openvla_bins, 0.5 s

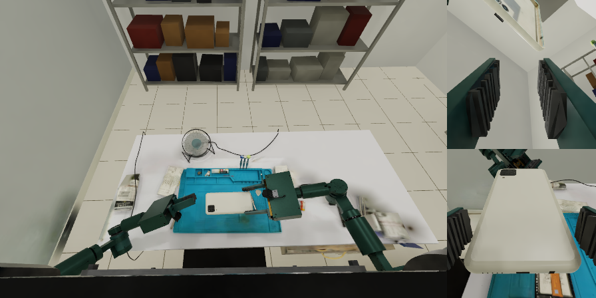R 84 183 651, -96 21 21, -5 -82 57, 78. L -114 179 652, 93 -37 -4, -3 -18 98, 28. Base. Camera 847, -1 -56 -83

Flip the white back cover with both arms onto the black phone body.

133 127 146 127 130 130 229 128 126 134 82 131 127 101 128 128 128
